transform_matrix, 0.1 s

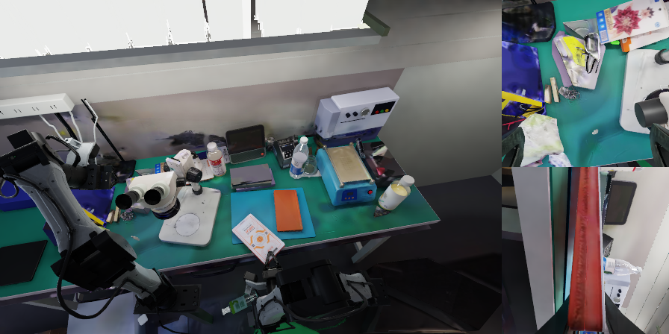R 117 -38 35, 99 6 -13, 12 13 98, 16. L 273 482 315, 49 2 -87, 1 -100 -2, 98. Camera -129 21 862, 62 0 -78, -3 -100 -2
right matrix: -0.080 0.122 0.989 0.117 0.989 0.132 0.064 -0.038 -0.123 0.984 -0.131 0.035; gripper: 0.016
left matrix: 0.873 0.013 0.487 0.273 0.002 -1.000 0.022 0.482 0.487 -0.018 -0.873 0.315; gripper: 0.098

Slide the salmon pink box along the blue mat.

right matrix: -0.073 0.123 0.990 0.119 0.990 0.130 0.057 -0.037 -0.122 0.984 -0.132 0.070; gripper: 0.000
left matrix: 0.873 0.013 0.487 0.273 0.002 -1.000 0.022 0.482 0.488 -0.018 -0.873 0.316
